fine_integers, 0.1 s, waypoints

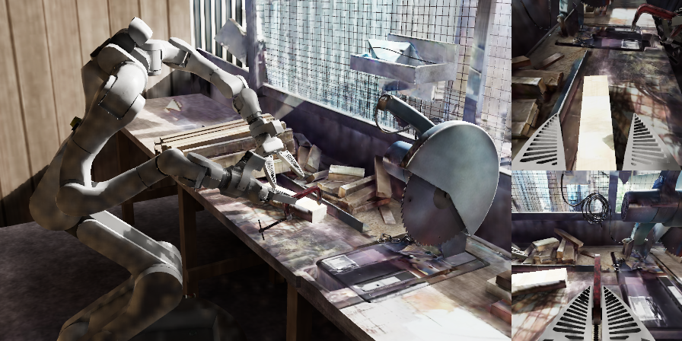R 448 -177 162, 85 30 -43, 34 -94 0, 14. L 502 133 100, 38 -55 -74, -85 -52 -5, 119. Camera 116 -1760 842, 13 93 -34, 99 -14 0
44830,-17682,16170,-24777,-4328,-15585,1362,50194,13275,9982,23207,-13217,9289,11918

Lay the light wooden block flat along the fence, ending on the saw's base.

44854,-17604,16102,-24762,-4365,-15598,0,50380,12867,6562,23157,-13463,9306,11419
